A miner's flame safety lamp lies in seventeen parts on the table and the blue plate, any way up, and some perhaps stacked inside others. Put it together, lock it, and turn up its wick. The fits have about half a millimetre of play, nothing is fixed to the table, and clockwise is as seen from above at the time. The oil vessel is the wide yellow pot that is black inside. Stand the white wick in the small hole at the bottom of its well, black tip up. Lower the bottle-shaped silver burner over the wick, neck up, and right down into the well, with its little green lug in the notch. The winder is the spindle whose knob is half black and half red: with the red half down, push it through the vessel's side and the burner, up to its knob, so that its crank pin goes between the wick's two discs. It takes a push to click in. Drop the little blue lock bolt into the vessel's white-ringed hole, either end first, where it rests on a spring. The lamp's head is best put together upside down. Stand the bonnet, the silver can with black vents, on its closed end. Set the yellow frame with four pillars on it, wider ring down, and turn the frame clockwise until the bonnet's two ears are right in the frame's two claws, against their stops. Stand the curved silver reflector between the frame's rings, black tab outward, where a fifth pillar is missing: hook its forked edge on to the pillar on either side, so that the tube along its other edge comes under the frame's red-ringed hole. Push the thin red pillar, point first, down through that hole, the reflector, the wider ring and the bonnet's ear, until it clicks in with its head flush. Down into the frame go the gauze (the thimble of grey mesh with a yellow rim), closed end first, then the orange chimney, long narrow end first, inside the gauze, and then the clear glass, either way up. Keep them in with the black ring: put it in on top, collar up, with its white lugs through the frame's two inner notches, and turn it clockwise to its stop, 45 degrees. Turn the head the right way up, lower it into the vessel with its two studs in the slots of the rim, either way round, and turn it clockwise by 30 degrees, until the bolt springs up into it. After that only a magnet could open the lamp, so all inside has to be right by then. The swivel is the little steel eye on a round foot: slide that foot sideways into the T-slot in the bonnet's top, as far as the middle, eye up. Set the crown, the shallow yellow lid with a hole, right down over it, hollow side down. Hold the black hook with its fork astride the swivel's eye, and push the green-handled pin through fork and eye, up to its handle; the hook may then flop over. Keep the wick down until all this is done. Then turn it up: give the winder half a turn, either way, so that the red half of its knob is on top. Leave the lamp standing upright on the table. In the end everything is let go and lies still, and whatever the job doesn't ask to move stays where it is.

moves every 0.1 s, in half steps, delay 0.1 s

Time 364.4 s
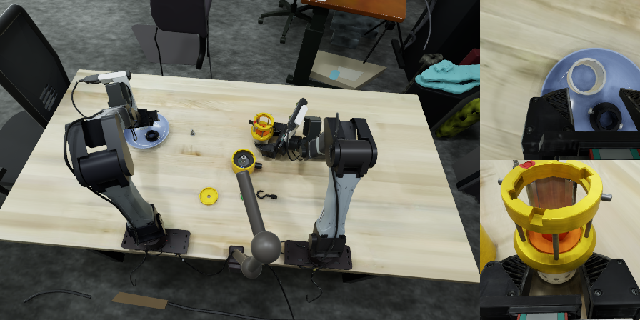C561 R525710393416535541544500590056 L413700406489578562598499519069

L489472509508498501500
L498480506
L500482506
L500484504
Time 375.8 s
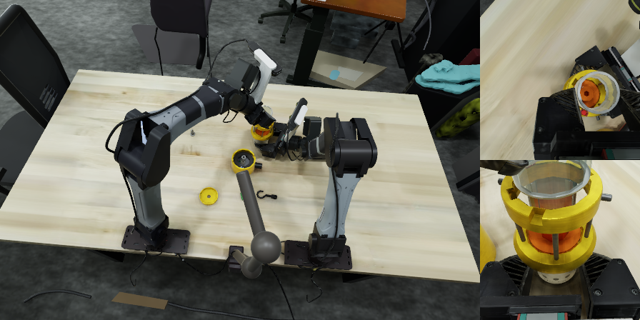C561 R525710393416535541544500590056 L528674392555575537554502416052

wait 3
L500498500498498500500
L500498500496498498500
L500506500496498500500
L500514502494498502500
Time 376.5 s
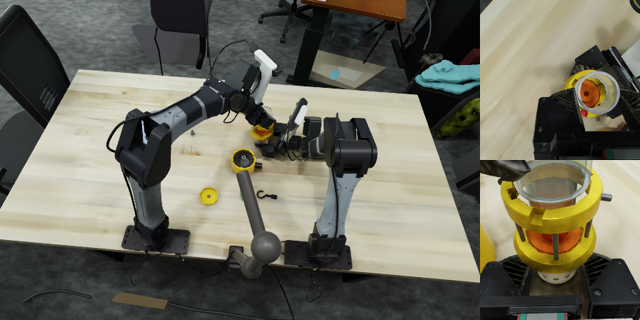C561 R525710393416535541544500590056 L528675392555575537554501416052

L502518502494500502500
L502516502
L502508502
L500506502496500500500
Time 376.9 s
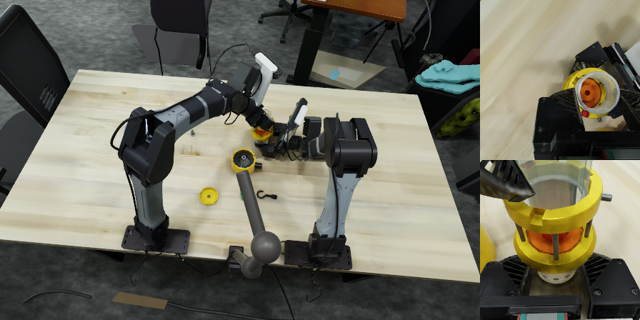C561 R525710393416535541544500590056 L529678392554577535555500416052

L500510502
L502512502496500502500
L502506500
hold
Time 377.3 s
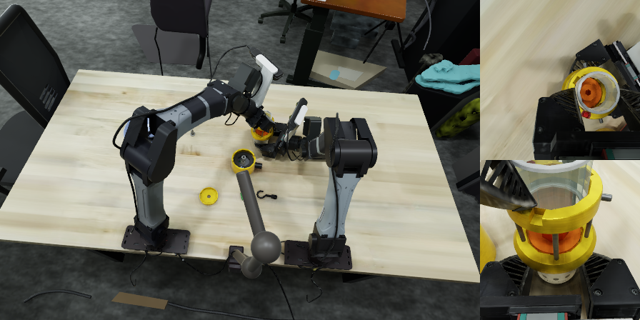C561 R525710393416535541544500590056 L529680392553578534555499416052

L500494502
L500494502
L500494502
L500494502
L502494502
L502494502
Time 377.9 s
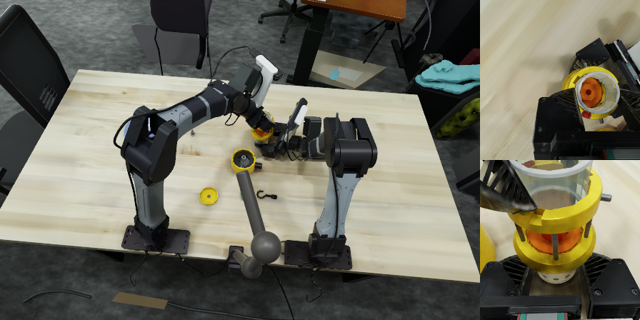C561 R525710393416535541544500590056 L529681392553578534555499417052

L502494502
L502494502
L502494502
L502496502
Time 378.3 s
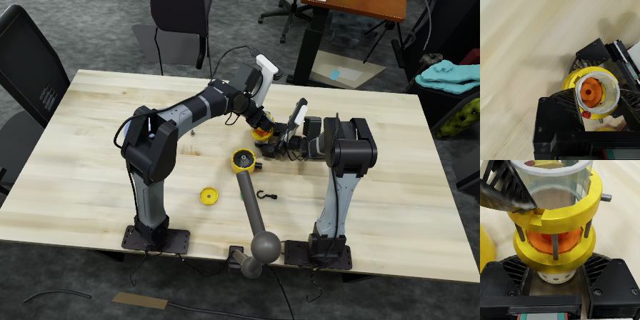C561 R525710393416535541544500590056 L529681392552578533555499417052

hold
L500498502500500498524
L502498502500500498524
L500500500500500498513
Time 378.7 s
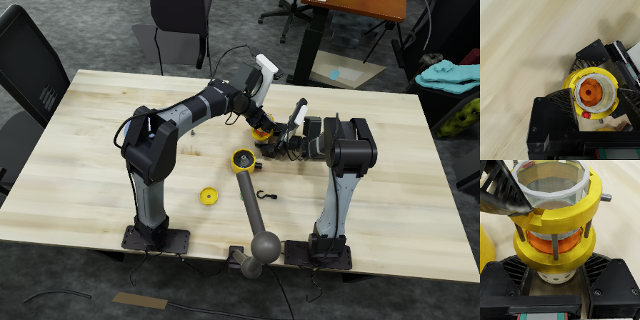C561 R525710393416535541544500590056 L529680392553578534555499417068

L500502500
hold
hold
hold
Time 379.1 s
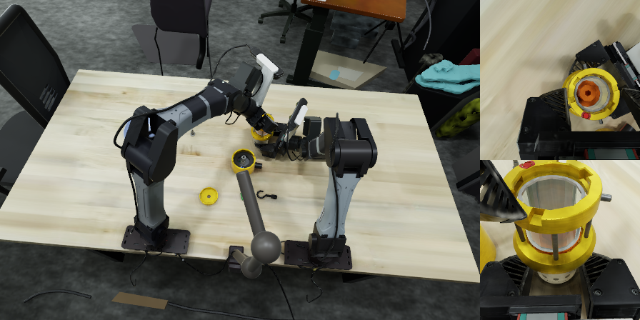C561 R525710393416535541544500590056 L529680392553578534555499416075

hold
L498504498
L498504496
L495470508508500497500
L490434521514498493500
L483416513514498493500
L477398508514498495500
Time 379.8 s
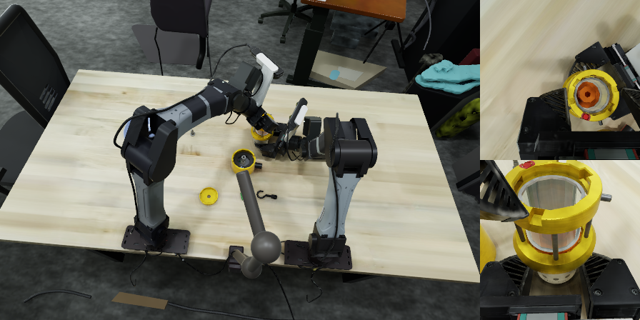C561 R525710393416535541544500590056 L529679393554577534555499417075

L451414494508488497500
L431434489504480498500
L429458489502478500500
L415488492498468502500
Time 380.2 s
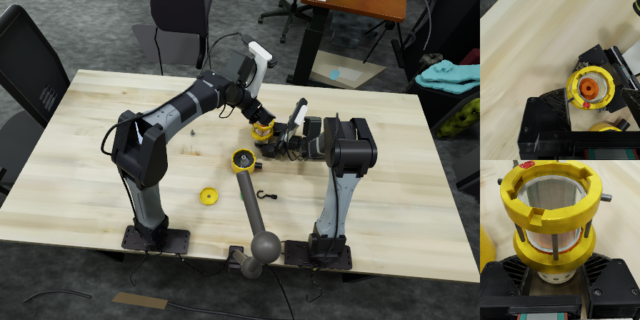C561 R525710393416535541544500590056 L523668392554575538559499419075

L405508495496462504500
L416510498496464504500
L410500505500460502495
L406496505502458502495
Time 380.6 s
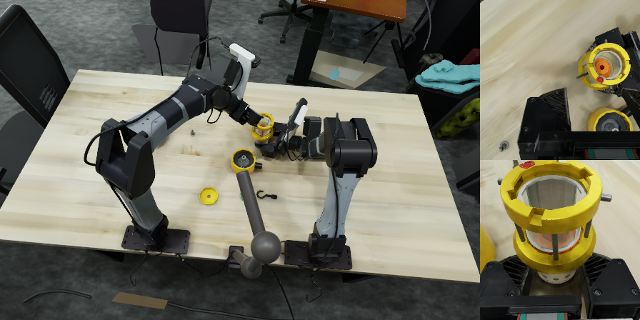C561 R525710393416535541544500590056 L512670391547577543571497429074

L414498502502462502490
L410498505502458502490
L404502501500456504490
L412502501500460504492
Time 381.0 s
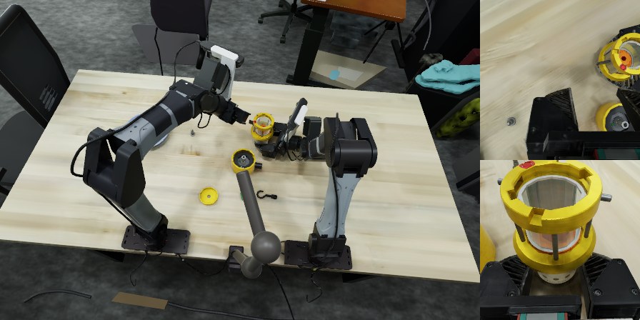C561 R525710393416535541544500590056 L500671391539577550582496443061

L408502501500460504495
L402506497498458504500
L410508497498462504500
L405508495500460504500
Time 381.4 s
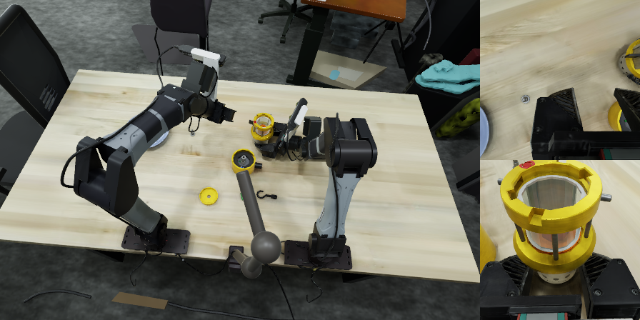C561 R525710393416535541544500590056 L488672392529578555591495460055

L401512493500458504500
L411508495500462504500
L410510499500460504500
L408516497500458504500
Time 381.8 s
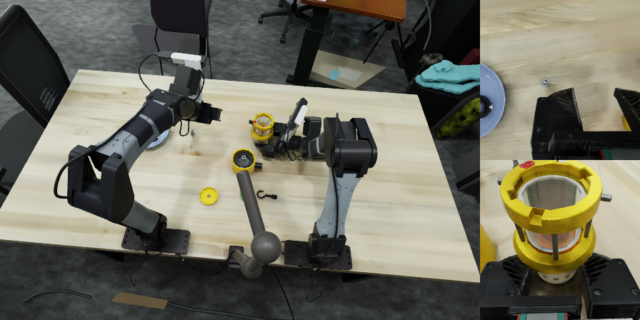C561 R525710393416535541544500590056 L476674392518579558597495477055

L411520495500462506500
L409520495500460506500
L405520495500460506500
L409518495500462504500
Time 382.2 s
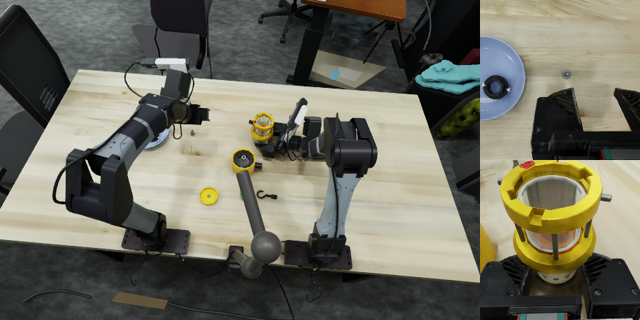C561 R525710393416535541544500590056 L464678392507580559600495495055

L411528493498462506500
L415538492494462506500
L411548491493462509500
L433538493493472509500
